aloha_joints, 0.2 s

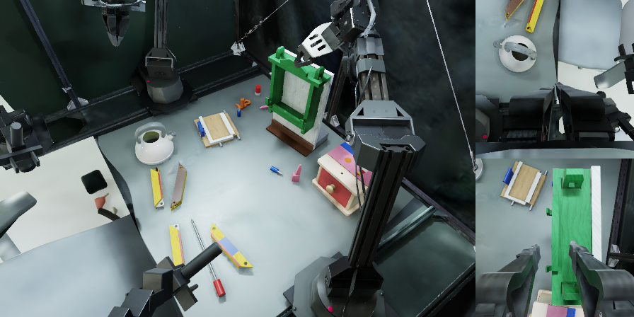R joints -36 16 -37 21 88 138, 225 -13 338, -9 49 -87, 98 18 0, 29. L joints -40 -38 9 -3 89 -47, -154 305 364, -34 -33 -88, -93 -2 37, 0. Camera -311 -529 794, 35 55 -76, 84 -55 -1
[-0.693, -0.656, 0.163, -0.053, 1.561, -0.820, 0.00, -0.627, 0.271, -0.640, 0.361, 1.543, 2.414, 0.48]

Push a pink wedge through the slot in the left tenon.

[-0.693, -0.656, 0.163, -0.053, 1.561, -0.820, 0.00, -0.627, 0.261, -0.658, 0.360, 1.542, 2.423, 0.49]
